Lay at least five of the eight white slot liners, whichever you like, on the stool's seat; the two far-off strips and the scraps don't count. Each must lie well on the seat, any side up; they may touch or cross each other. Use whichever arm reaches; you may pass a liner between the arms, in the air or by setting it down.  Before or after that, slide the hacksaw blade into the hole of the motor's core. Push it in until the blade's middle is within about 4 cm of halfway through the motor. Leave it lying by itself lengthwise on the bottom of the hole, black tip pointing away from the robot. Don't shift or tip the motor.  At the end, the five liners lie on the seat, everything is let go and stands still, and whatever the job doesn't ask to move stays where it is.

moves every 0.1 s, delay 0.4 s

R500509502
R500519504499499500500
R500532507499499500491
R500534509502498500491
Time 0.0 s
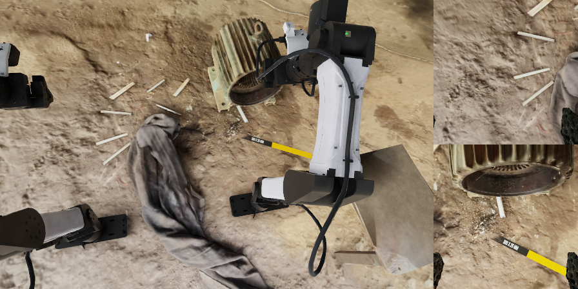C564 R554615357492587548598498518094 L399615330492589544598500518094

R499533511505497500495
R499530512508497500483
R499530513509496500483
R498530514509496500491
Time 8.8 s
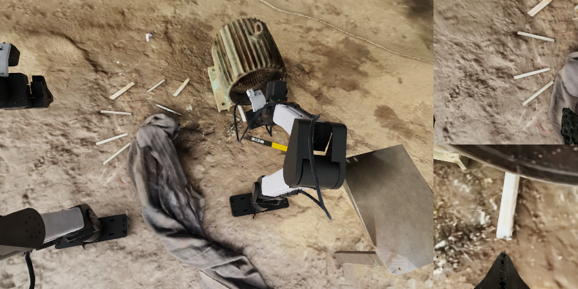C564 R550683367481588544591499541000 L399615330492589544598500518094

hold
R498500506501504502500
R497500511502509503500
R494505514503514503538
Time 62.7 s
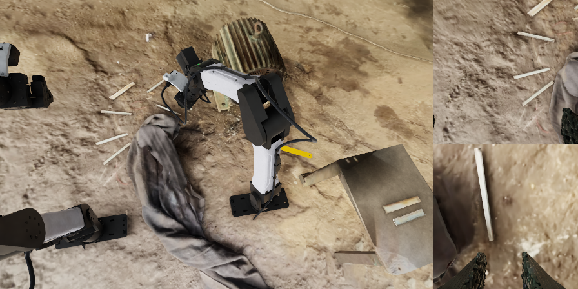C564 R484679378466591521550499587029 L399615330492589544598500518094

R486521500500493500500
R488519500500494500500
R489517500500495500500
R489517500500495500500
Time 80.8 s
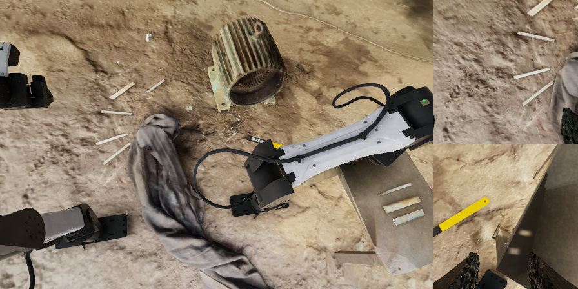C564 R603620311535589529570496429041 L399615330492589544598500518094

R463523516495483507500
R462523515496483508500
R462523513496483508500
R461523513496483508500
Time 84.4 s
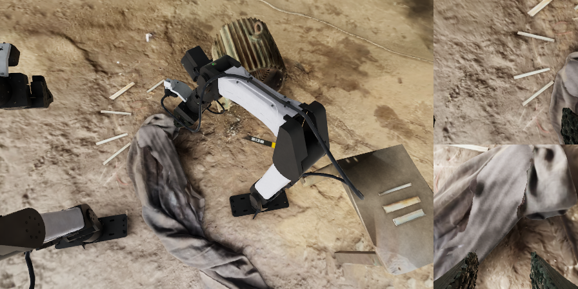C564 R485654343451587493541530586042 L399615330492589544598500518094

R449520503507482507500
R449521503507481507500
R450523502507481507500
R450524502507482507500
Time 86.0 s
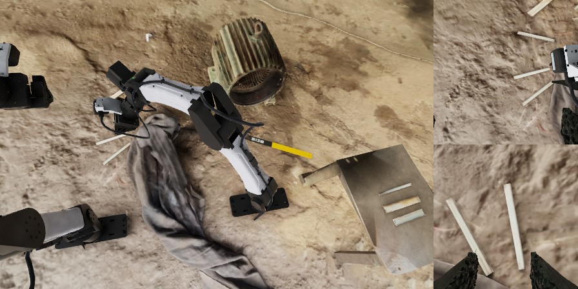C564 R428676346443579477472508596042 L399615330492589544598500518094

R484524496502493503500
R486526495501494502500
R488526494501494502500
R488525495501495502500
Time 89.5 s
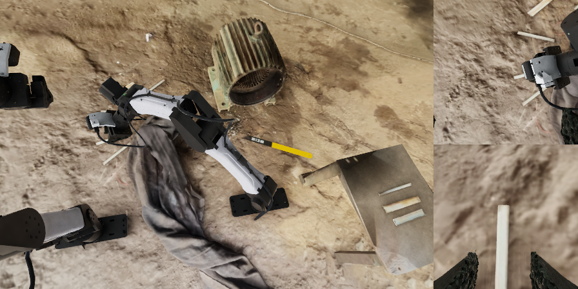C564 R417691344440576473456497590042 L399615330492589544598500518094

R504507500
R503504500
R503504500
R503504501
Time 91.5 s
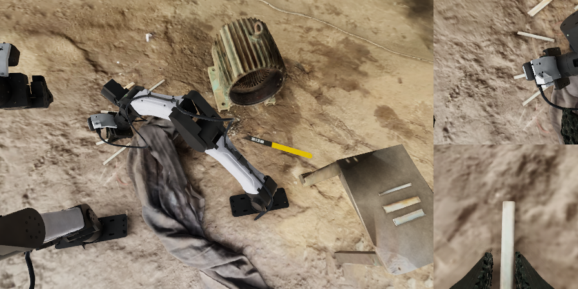C564 R418692343440575470455500589014 L399615330492589544598500518094

R502494502502501498493
R502484502502501498493
R502470503502501498493
R501456503502501498493
R500457503
R495458502502501503493
R492462503503500506493
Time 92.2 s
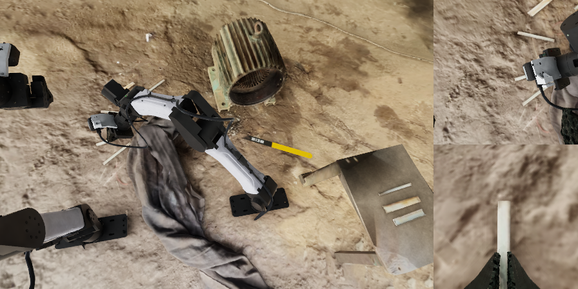C564 R418692343441575470455500589008 L399615330492589544598500518094

R491462503503500507493
R490462503503500507493
R489461502502500508493
R489462503503500508493
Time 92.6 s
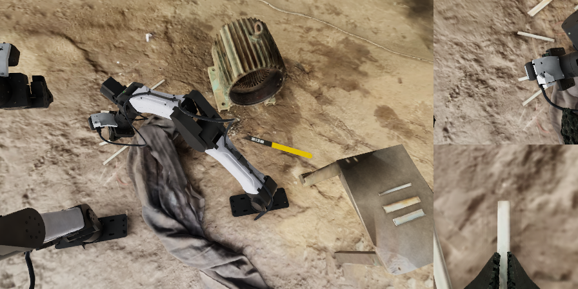C564 R421691343446579470457504590008 L399615330492589544598500518094

R489463503503499508493
R490469502502499507493
R493481500501499505493
R498497497
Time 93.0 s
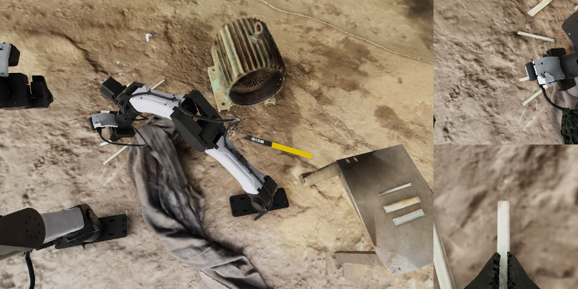C564 R421691343447579471457504590008 L399615330492589544598500518094

R501507496
R501509497
R501509497
R501509498
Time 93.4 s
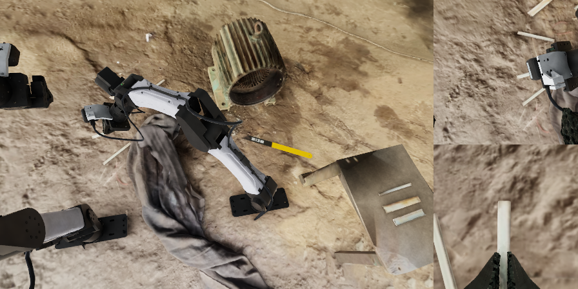C564 R418680344441576474457497590008 L399615330492589544598500518094

R502509498
R502509499
R502509499
R502509499
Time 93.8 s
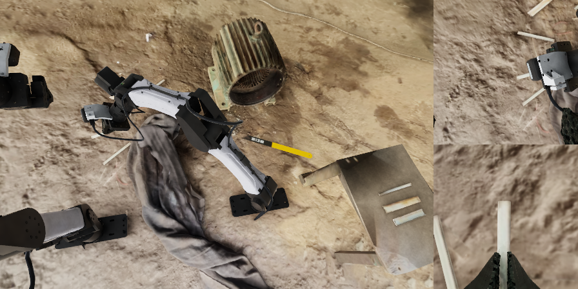C564 R418680344441576473456498590008 L399615330492589544598500518094

R501508499
R500507499
R500506500
R500506500
R500505500
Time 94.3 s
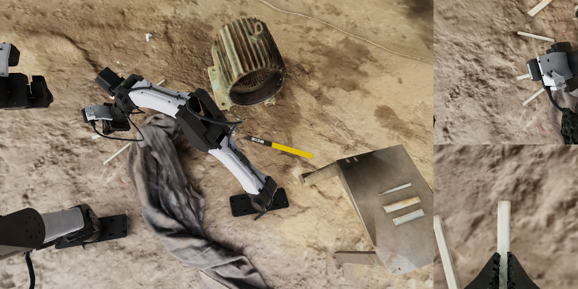C564 R418680344441576473456498590008 L399615330492589544598500518094

R500505500
R500505500
R500504501
R499503501
hold
R499498501
R498497501
R499496501
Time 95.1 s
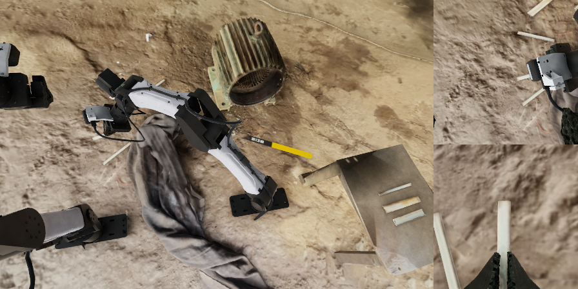C564 R419682343442576472456499590008 L399615330492589544598500518094

R499497501
R499497501
R514485504499505497493
R529472508497510494493
R548458511496516491493
R559437516497521490493
R544439514500517494493
R546440510500517493493
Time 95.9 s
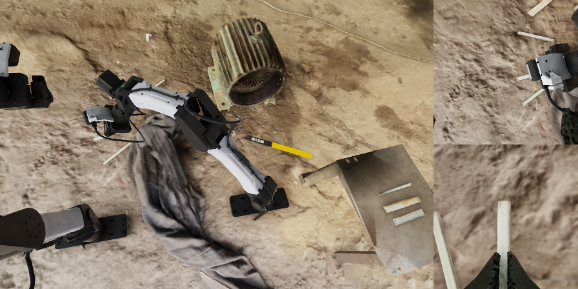C564 R420684343443577471457501590008 L399615330492589544598500518094

R554452505497519490493
R569455502495522487493
R575448505496524488493
R555456505498519492493
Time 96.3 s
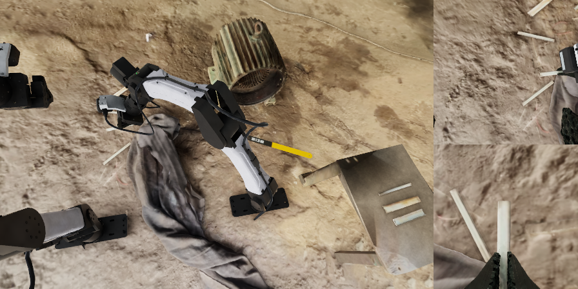C564 R433671348443579478472506596008 L399615330492589544598500518094

R552459501499518493493
R554466498497518491493
R564464496497521490493
R571456499498524492493
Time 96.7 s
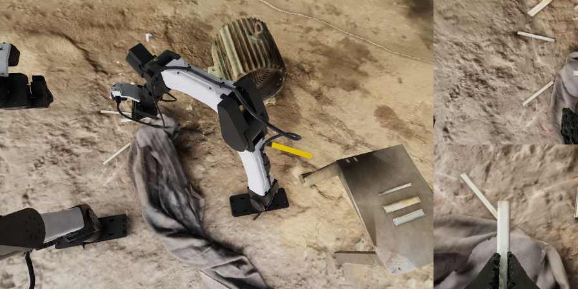C564 R450659349446583485490512599008 L399615330492589544598500518094

R574453498499525493493
R574455495499525493493
R567464492498523493493
R562473490498522493493
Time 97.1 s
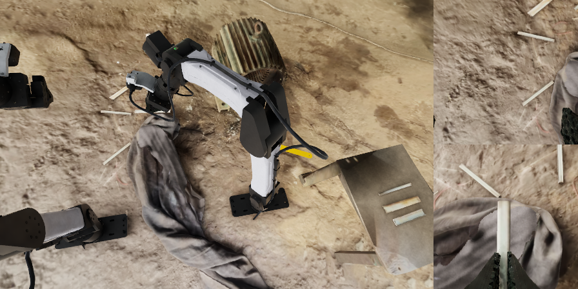C564 R463649350448585492508514599008 L399615330492589544598500518094

R557478489497520493493
R556479489498520494493
R556479489499520495493
R557479488500520495493
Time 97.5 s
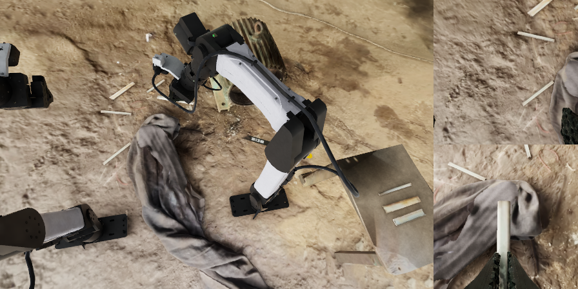C564 R481635352449586504530513594008 L399615330492589544598500518094

R557481487500521495493
R557483487500521495493
R556486486500521494493
R556489485500521494493
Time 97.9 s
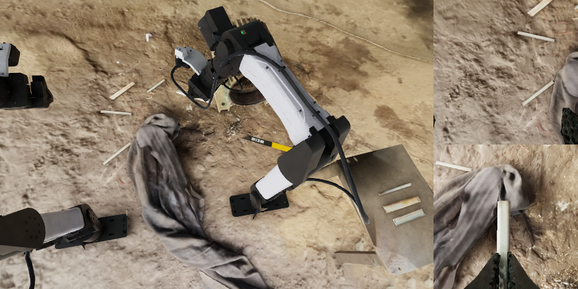C564 R495629351452587512547514587008 L399615330492589544598500518094

R557491484500521494493
R554493484499520494493
R554494483500521494493
R553496482500521494493
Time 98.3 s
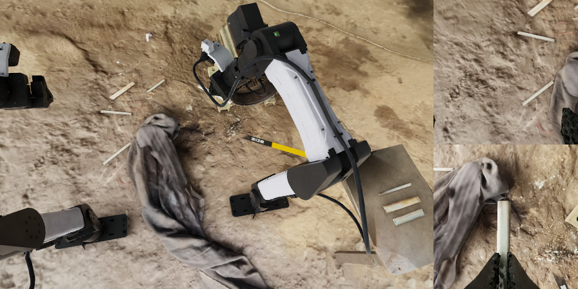C564 R510623350456587523564512576008 L399615330492589544598500518094

R549497481500520494493
R549497481500520494493
R550498480500521494493
R553499479500523493493
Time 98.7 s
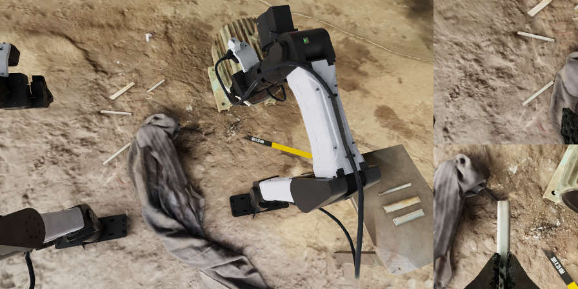C564 R525620349464588532578510562008 L399615330492589544598500518094

R553500477501523492493
R551500475501522492493
R551501475500523492493
R550501474500523491493
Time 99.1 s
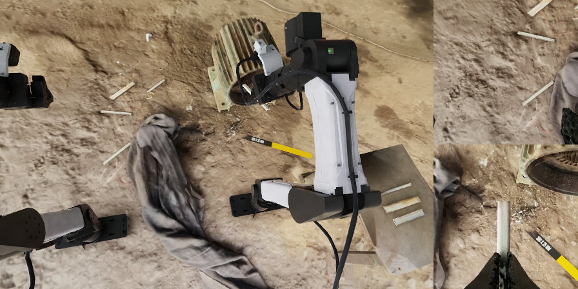C564 R539619347474588540589507544008 L399615330492589544598500518094

R548501474499522490493
R547502472499521490493
R547501472499522490493
R546502470499522490493
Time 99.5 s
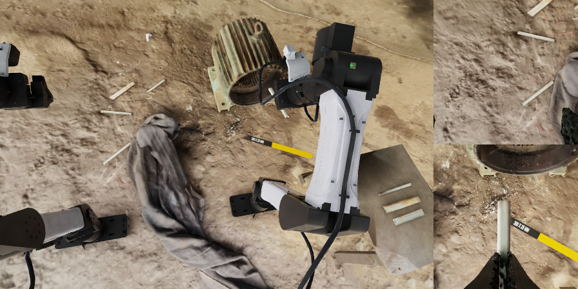C564 R553619343486588546597503523008 L399615330492589544598500518094

R544500471499521490493
R543500471500521489493
R543499472500521489493
R544497473501521489493
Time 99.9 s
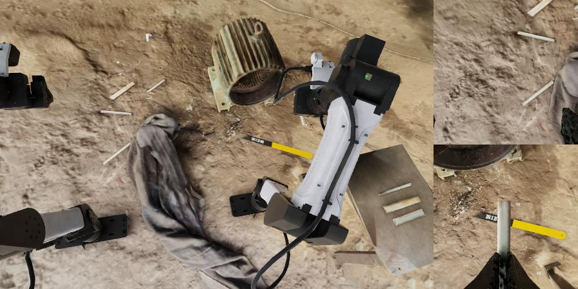C564 R568619338503588548600498498008 L399615330492589544598500518094

R545495475502521488493
R545495475502521488493
R543495475501520488493
R543494474502520488493
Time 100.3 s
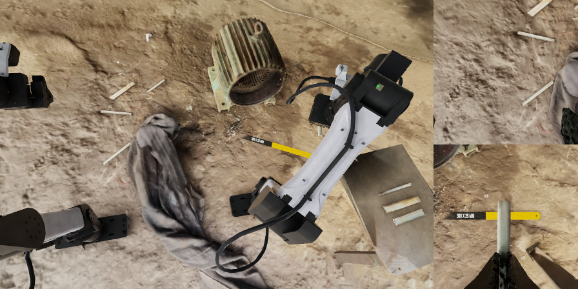C564 R583620329520588543595493470008 L399615330492589544598500518094

R543495473502520489493
R543497472502520490493
R543497473502519491493
R537497478502516492493
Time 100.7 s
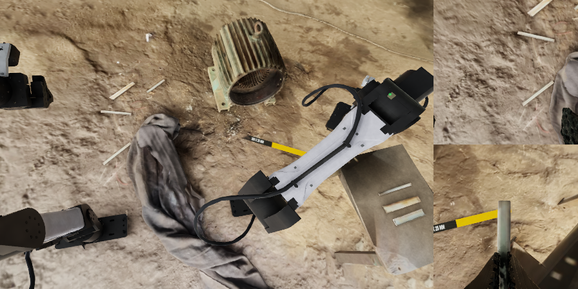C564 R597620322535586538585488448008 L399615330492589544598500518094

R537499478503516492493
R537500477504517493493
R535500477505516493493
R536503477506517494493
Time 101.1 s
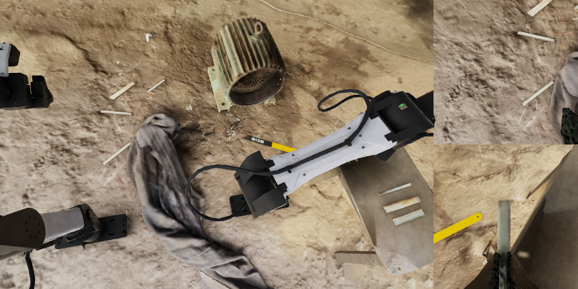C564 R609620313547583530570485430008 L399615330492589544598500518094

R535505477507518494493
R532505478507517495493
R528507482508515495493
R523507485508513496493
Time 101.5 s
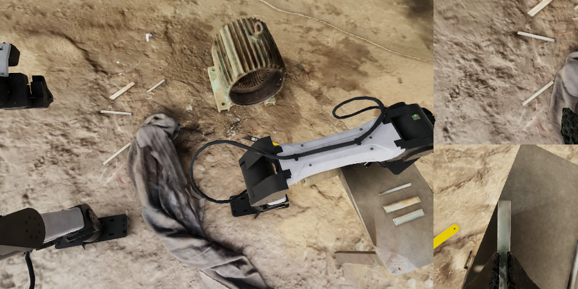C564 R619622305554581523557485419008 L399615330492589544598500518094

R519508488507512496493
R516505490506510496493
R512504493505509496493
R509503494504508497493
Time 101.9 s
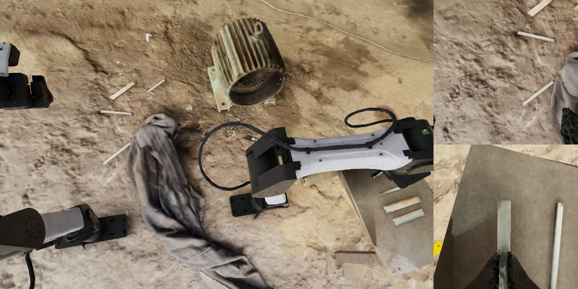C564 R627627298558579519543490410008 L399615330492589544598500518094

R507503495504507497493
R507504495503506497493
R506503495503506498493
R505502496502505497493
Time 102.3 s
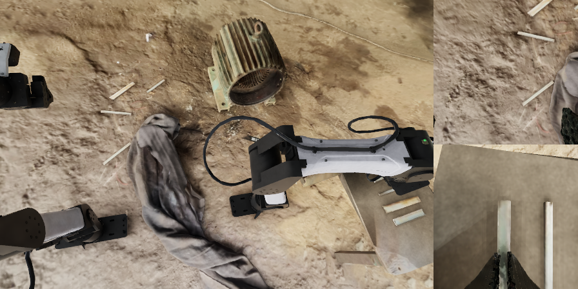C564 R631631296559579518535495407008 L399615330492589544598500518094

R504501496501504497493
R503501496501503497519
R502498496501503497519
R501498496500503497514
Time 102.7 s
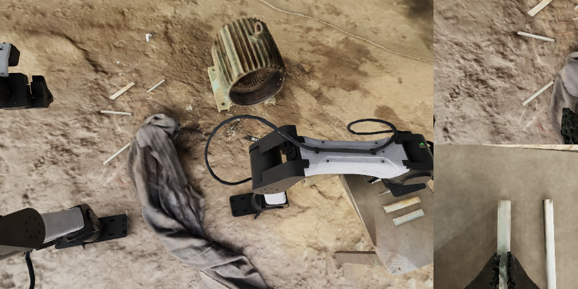C564 R632634295559578518531498405008 L399615330492589544598500518094

R500498497500502498500
R500498497500502498500
R500498497500502498500
R499498497
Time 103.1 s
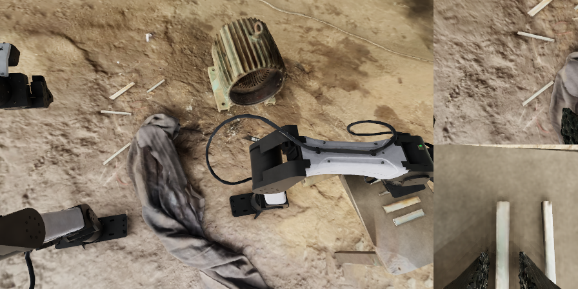C564 R633635295560578518530499405025 L399615330492589544598500518094

R499498497
R498498497
R498498497
R498498498
